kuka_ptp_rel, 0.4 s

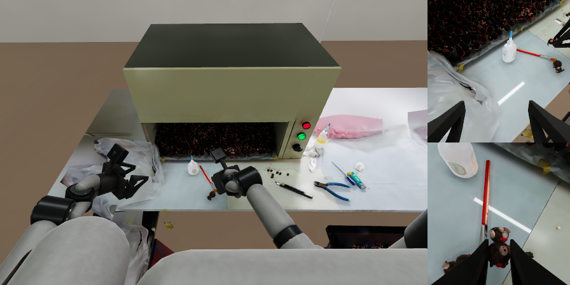R joints 10 -1 -28 -96 -14 50 -7, 513 37 55, 53 31 -79, 51 -86 0, 21. L joints 35 51 27 -124 26 18 -44, 456 295 173, 66 -53 -53, -64 -77 -2, 63. Torso joints 720. Base. Camera 66 57 717, 69 0 -72, 0 -100 -1

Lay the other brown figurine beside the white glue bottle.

R: PTP_REL {A1 0.18, A2 0.29, A3 -0.21, A4 -0.78, A5 0.16, A6 0.57, A7 0.11}
R: GRIP(14.9)
L: GRIP(64.3)
